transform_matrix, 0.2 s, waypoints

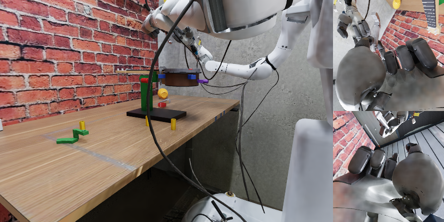R 502 -43 459, -17 99 -2, -86 -16 -49, 31, tips -66 -142 229, -61 -181 228, -30 -140 134, -6 -137 139, 10 -146 127. L 526 32 417, 3 -93 -37, 100 2 5, 9, tips -54 161 214, -53 178 215, -28 153 120, -7 157 116, 12 161 110. Camera 28 820 242, 52 -83 -22, -85 -53 0
right matrix: 0.488 -0.856 -0.169 0.502 0.068 -0.156 0.985 -0.043 -0.870 -0.492 -0.018 0.459; gripper: 0.031; thumb: -0.066 -0.142 0.229; index: -0.061 -0.181 0.228; middle: -0.030 -0.140 0.134; ring: -0.006 -0.137 0.139; little: 0.010 -0.146 0.127
left matrix: 0.042 0.999 0.033 0.526 0.374 0.015 -0.927 0.032 -0.926 0.051 -0.373 0.417; gripper: 0.009; thumb: -0.054 0.161 0.214; index: -0.053 0.178 0.215; middle: -0.028 0.153 0.120; ring: -0.007 0.157 0.116; little: 0.012 0.161 0.110

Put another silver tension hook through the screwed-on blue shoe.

right matrix: 0.488 -0.856 -0.169 0.502 0.068 -0.156 0.985 -0.042 -0.870 -0.492 -0.018 0.459; gripper: 0.033; thumb: -0.066 -0.143 0.229; index: -0.061 -0.180 0.228
left matrix: -0.054 0.998 -0.040 0.526 0.319 -0.021 -0.948 0.031 -0.946 -0.064 -0.317 0.416; gripper: 0.000
